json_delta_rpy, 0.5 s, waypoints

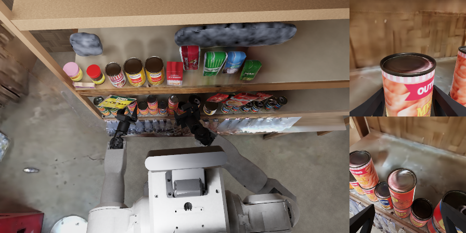R 477 -28 206, 82 37 -44, 41 -91 0, 78. L 534 233 139, 93 -36 7, -36 -93 0, 53. Camera 74 31 1346, 30 -2 -95, -6 -100 0

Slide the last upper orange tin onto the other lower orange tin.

{"right": {"position": {"x": -65.3, "y": -45.6, "z": -2.7}, "rotation": {"roll": 0.4, "pitch": -0.6, "yaw": -3.1}, "grip": 0.89}, "left": {"position": {"x": 1.8, "y": -21.4, "z": 7.8}, "rotation": {"roll": 0.1, "pitch": 0.3, "yaw": -5.1}, "grip": 0.47}}
